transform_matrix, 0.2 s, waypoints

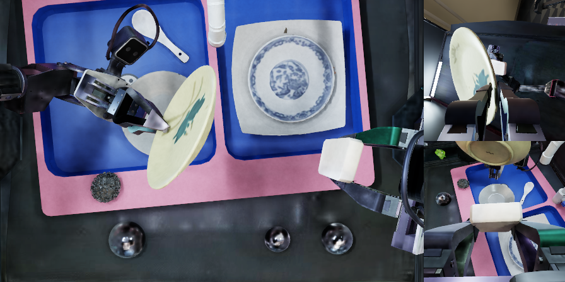R -28 -156 361, 19 74 -64, 97 -24 0, 35. L 14 61 261, -35 -80 49, -24 -43 -87, 4. Camera -2 0 859, -1 -1 -100, 0 -100 1
right matrix: 0.153 0.970 0.188 -0.028 0.624 -0.242 0.743 -0.156 0.767 0.003 -0.642 0.361; gripper: 0.035
left matrix: -0.907 -0.237 -0.348 0.014 0.420 -0.426 -0.802 0.061 0.042 -0.873 0.486 0.261; gripper: 0.004

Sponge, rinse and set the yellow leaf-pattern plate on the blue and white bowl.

right matrix: 0.152 0.972 0.180 -0.028 0.628 -0.235 0.741 -0.156 0.763 0.000 -0.647 0.361; gripper: 0.000
left matrix: -0.924 -0.149 -0.353 0.023 0.382 -0.264 -0.886 0.061 0.039 -0.953 0.301 0.243; gripper: 0.000
